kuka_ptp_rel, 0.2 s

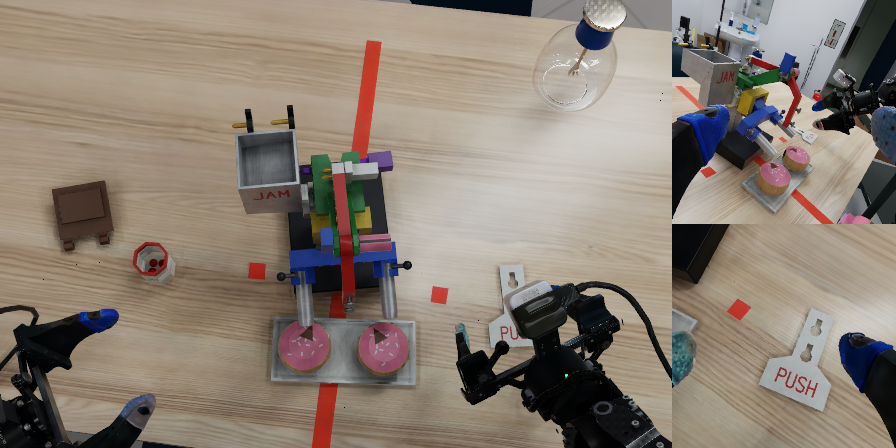R joints 13 64 -69 92 52 -9 8, 260 -178 82, 67 37 -64, 52 -85 5, 90. L joints 35 -58 28 82 -22 -33 -78, 148 168 214, 65 -73 21, -75 -57 33, 91. Camera 60 -25 895, 32 4 -95, 12 -99 0

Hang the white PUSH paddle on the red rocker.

R: PTP_REL {A1 -6.01, A2 -3.31, A3 0.42, A4 -5.65, A5 4.19, A6 -3.71, A7 10.58}
R: GRIP(91.2)
L: GRIP(91.1)
